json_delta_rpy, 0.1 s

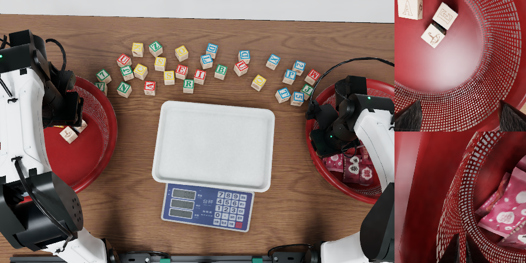R 286 -288 93, -1 -3 -100, 27 -96 2, 6. L 320 343 185, -1 0 -100, 0 -100 0, 62. Camera 27 70 913, 35 -4 -94, -1 -100 4

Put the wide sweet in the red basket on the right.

{"right": {"position": {"x": -1.9, "y": 6.5, "z": 0.0}, "rotation": {"roll": 0.1, "pitch": 0.0, "yaw": -0.2}, "grip": 0.04}}
